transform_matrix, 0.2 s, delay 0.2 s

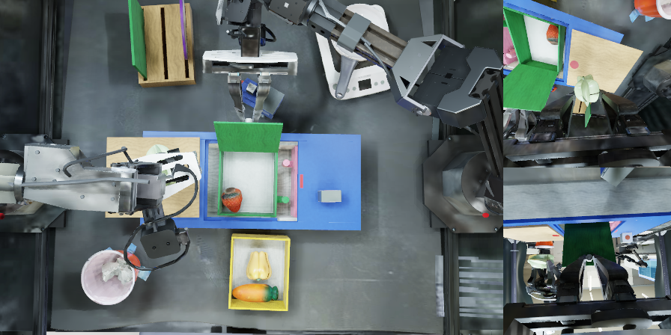R 108 -1 179, -82 2 -57, -3 -100 1, 13. L 22 146 190, 14 2 -99, -28 96 -2, 39. Camera -17 -1 848, 6 -1 -100, 0 -100 1
right matrix: 0.572 -0.031 -0.820 0.108 -0.028 -0.999 0.018 -0.001 -0.820 0.012 -0.572 0.179; gripper: 0.013
left matrix: -0.950 -0.276 0.145 0.022 -0.275 0.961 0.024 0.146 -0.145 -0.017 -0.989 0.190; gripper: 0.039

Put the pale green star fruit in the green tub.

right gripper: 0.000
left matrix: -0.955 -0.260 0.143 0.003 -0.258 0.965 0.035 0.031 -0.147 -0.004 -0.989 0.163; gripper: 0.034
